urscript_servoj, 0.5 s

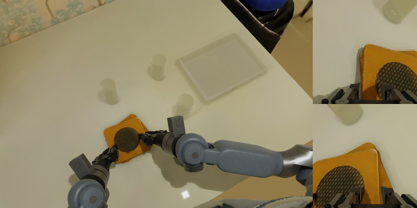R joints -44 60 -27 113 87 -16 58, 423 19 30, 56 34 -76, 1 -91 -40, 30. L joints 61 -39 4 -119 -92 20 -41, 419 144 29, 58 -31 -75, 3 -91 40, 31. Camera 131 82 971, 38 -15 -91, -38 -93 0
servoj([-0.7637, 1.0416, -0.4626, 1.9744, 1.5270, -0.2766, 1.0125]) # right
rq_move(180) # right
servoj([1.0712, -0.6732, 0.0709, -2.0792, -1.6084, 0.3479, -0.7094]) # left
rq_move(179) # left

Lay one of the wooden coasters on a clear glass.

servoj([-0.7101, 1.0765, -0.4155, 2.0973, 1.6345, -0.3290, 1.1828]) # right
rq_move(181) # right
servoj([1.0192, -0.6507, 0.0022, -2.2208, -1.7646, 0.3998, -0.8635]) # left
rq_move(180) # left
